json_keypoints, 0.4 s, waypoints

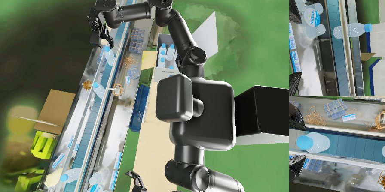R 501 -437 398, 0 0 -100, 100 8 0, 54. L 272 340 337, 79 -20 -58, -25 -97 -1, 95. Camera 161 167 1242, 5 -33 -94, -99 -14 0
{"right": {"points": [500.9, -437.0, 517.8, 464.0, -440.3, 397.9, 537.8, -434.2, 397.8]}, "left": {"points": [177.3, 364.1, 407.2, 257.3, 284.4, 337.1, 286.4, 395.2, 337.8]}}

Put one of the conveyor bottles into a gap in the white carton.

{"right": {"points": [500.0, -438.3, 498.7, 462.7, -441.2, 378.9, 536.2, -435.2, 378.5]}}
